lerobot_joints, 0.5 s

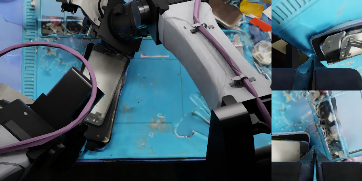R joints 14 123 90 -39 -27 -52, 429 -77 21, 16 51 -84, 95 -33 -2, 0. L joints -42 101 61 -38 -2 -101, 243 -22 26, 18 -13 -98, 84 -50 22, 0. Camera 124 -4 802, 27 -15 -95, -4 -99 14
{"right_j1.pos": 14.2, "right_j2.pos": 123.0, "right_j3.pos": 90.4, "right_j4.pos": -39.0, "right_j5.pos": -27.0, "right_j6.pos": -52.0, "right_grip.pos": 0, "left_j1.pos": -42.3, "left_j2.pos": 100.7, "left_j3.pos": 61.3, "left_j4.pos": -38.1, "left_j5.pos": -1.7, "left_j6.pos": -101.2, "left_grip.pos": 0}

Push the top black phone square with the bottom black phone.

{"right_j1.pos": 14.9, "right_j2.pos": 121.6, "right_j3.pos": 88.7, "right_j4.pos": -38.7, "right_j5.pos": -26.5, "right_j6.pos": -51.7, "right_grip.pos": 0, "left_j1.pos": -42.1, "left_j2.pos": 102.7, "left_j3.pos": 61.7, "left_j4.pos": -37.9, "left_j5.pos": -2.0, "left_j6.pos": -100.8, "left_grip.pos": 0}
